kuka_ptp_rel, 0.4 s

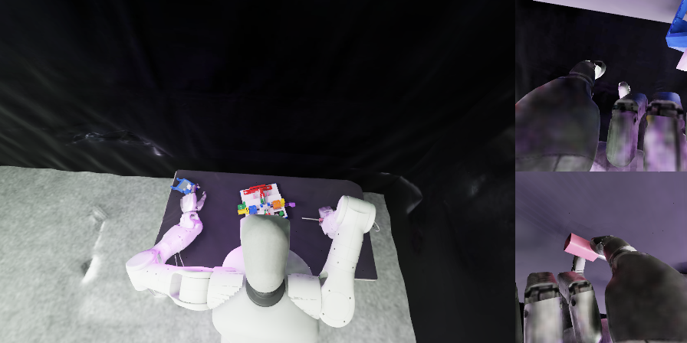R joints 123 -14 -97 102 -38 -40 -12, 431 -314 48, 0 -6 -100, -98 21 -1, 16, tips -37 -83 196, -34 -105 195, -18 -75 99, 1 -78 91, 19 -87 80. L joints 28 -63 35 87 -101 -53 -25, 519 371 119, 83 -24 -49, 49 73 48, 31, tips -44 76 197, -42 115 198, -17 75 101, 3 76 93, 21 82 84. Camera -86 36 1324, 53 2 -85, 8 -100 2

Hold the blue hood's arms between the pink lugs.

R: GRIP(9.4)
L: PTP_REL {A1 -4.39, A2 1.17, A3 6.51, A4 -0.80, A5 4.74, A6 0.55, A7 1.41}
L: GRIP(33.3)
